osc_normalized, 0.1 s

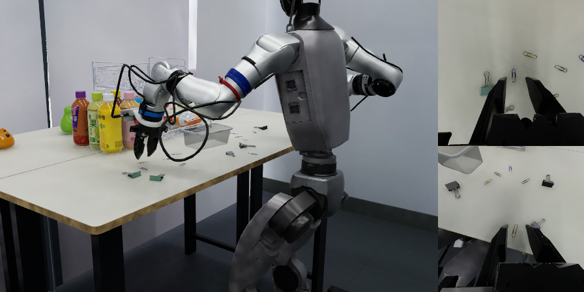R 126 -240 38, 71 18 -68, 24 -97 -1, 31. L 289 280 39, 33 -3 -94, -7 -100 1, 33. Camera -522 1077 351, 57 -78 -25, -81 -59 0

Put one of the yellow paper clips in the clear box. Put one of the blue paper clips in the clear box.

[-0.001, 0.000, -0.010, 0.000, 0.000, 0.000, 0.25, 0.004, 0.005, -0.009, 0.006, -0.005, 0.002, 0.24]
